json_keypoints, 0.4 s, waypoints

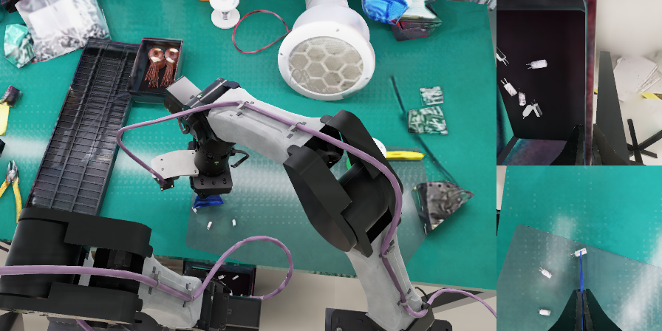R 217 107 56, -26 18 -95, 94 29 -20, 0. L 22 83 -51, 12 1 -99, -99 -1 -12, 4. Camera -69 -7 840, 41 4 -91, 10 -99 0
{"right": {"points": [248.0, 84.6, 169.5, 207.5, 103.8, 57.7, 226.7, 109.6, 53.6]}, "left": {"points": [6.8, 81.3, 68.5, 9.8, 82.9, -52.0, 33.3, 83.1, -49.1]}}

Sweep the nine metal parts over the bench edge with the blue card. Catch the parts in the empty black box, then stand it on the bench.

{"right": {"points": [251.5, 112.1, 190.0, 212.7, 125.1, 76.7, 228.3, 137.4, 74.6]}, "left": {"points": [6.5, 58.3, 68.4, 12.0, 61.0, -51.9, 31.8, 60.9, -49.3]}}
